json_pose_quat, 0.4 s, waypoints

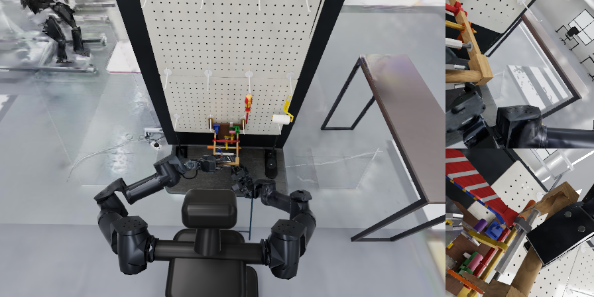R 533 -75 259, 77 51 38, 15 -72 67, 7. L 453 -52 334, 28 -87 -40, -82 0 -57, 15. Camera -149 -43 1369, 55 1 -83, 3 -100 1
{"right": {"position": [0.533, -0.075, 0.259], "rotation": [0.094, 0.426, 0.360, 0.825], "gripper": 0.007}, "left": {"position": [0.453, -0.052, 0.334], "rotation": [0.156, 0.477, -0.689, 0.523], "gripper": 0.015}}

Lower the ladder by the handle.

{"right": {"position": [0.499, -0.095, 0.238], "rotation": [0.090, 0.434, 0.361, 0.820], "gripper": 0.025}, "left": {"position": [0.453, -0.051, 0.334], "gripper": 0.000}}
